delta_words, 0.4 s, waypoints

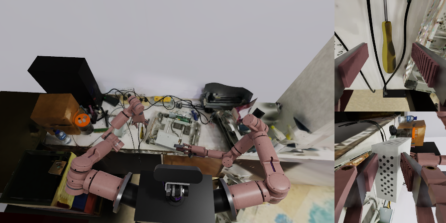R 66 1129 455, -92 26 29, -24 -96 13, 30. L -191 1182 637, 5 100 -2, 100 -5 -1, 59. Camera 1254, 0 84 55, 100 0 0

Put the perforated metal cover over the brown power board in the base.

R right 11 down 11 away 33 ccw 3 tipright 8 close 30 L right 0 open 1
